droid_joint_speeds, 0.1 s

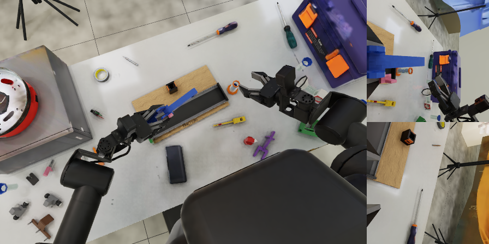R joints 46 -47 -11 -132 -38 19 0, 338 -266 189, 78 36 -52, 41 -91 -1, 59. L joints 7 46 -24 -119 21 8 -38, 330 51 218, 26 -91 -31, -97 -26 -4, 34. Camera 158 49 893, 18 -7 -98, -36 -93 0

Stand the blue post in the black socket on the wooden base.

[-0.02, 0.01, -0.04, -0.04, -0.05, 0.11, -0.03, 0.43, -0.82, -0.11, -0.45, 0.47, -0.76, -0.43, -0.64, 1.00]
